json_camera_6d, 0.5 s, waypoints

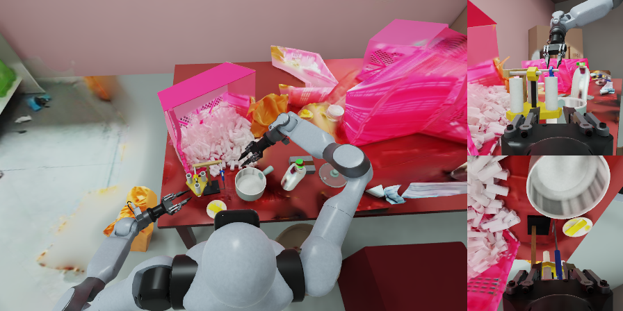R 36 33 1216, -68 59 43, 30 77 -57, 34. L -213 185 1192, 84 -44 30, 54 70 -47, 38. Camera 1256, 0 -56 -83
{"right": {"position": [0.036, 0.033, 1.216], "rotation": [0.668, 0.257, 0.699, 0.301, 0.765, -0.569], "gripper": 0.034}, "left": {"position": [-0.213, 0.185, 1.192], "rotation": [0.005, -0.564, -0.826, 0.535, 0.699, -0.474], "gripper": 0.038}}

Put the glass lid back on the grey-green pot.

{"right": {"position": [0.138, -0.024, 1.204], "rotation": [0.735, 0.438, 0.518, -0.026, 0.782, -0.623], "gripper": 0.039}, "left": {"position": [-0.213, 0.184, 1.191], "rotation": [0.005, -0.564, -0.826, 0.535, 0.699, -0.474], "gripper": 0.039}}
